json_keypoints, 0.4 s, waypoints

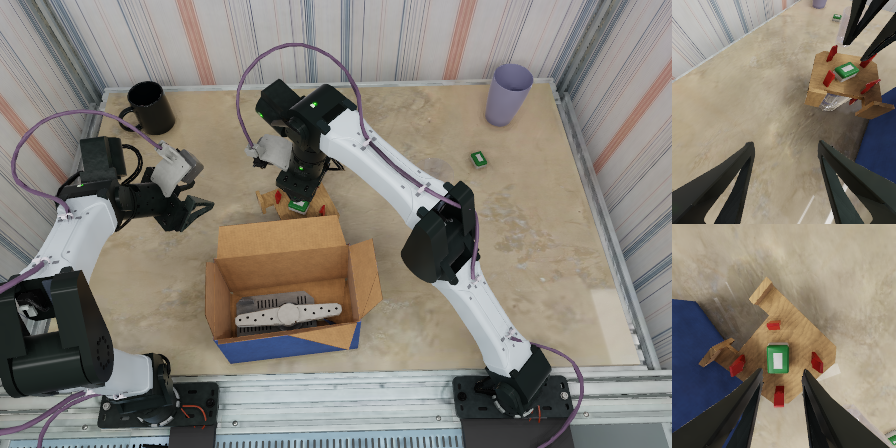R 352 60 152, 11 19 -98, 91 -42 2, 37. L 343 245 156, 49 -59 -65, -77 -64 0, 60. Camera -169 -2 936, 50 0 -87, -2 -100 -1
{"right": {"points": [338.8, 37.4, 269.2, 325.8, 71.6, 151.5, 377.7, 47.8, 152.6]}, "left": {"points": [283.9, 315.7, 233.1, 311.9, 219.5, 155.8, 373.3, 271.1, 155.5]}}

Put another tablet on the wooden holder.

{"right": {"points": [423.3, -100.9, 303.5, 434.6, -52.6, 190.5, 477.6, -91.4, 193.1]}, "left": {"points": [283.8, 315.6, 232.9, 311.6, 219.3, 155.6, 373.1, 271.0, 155.1]}}
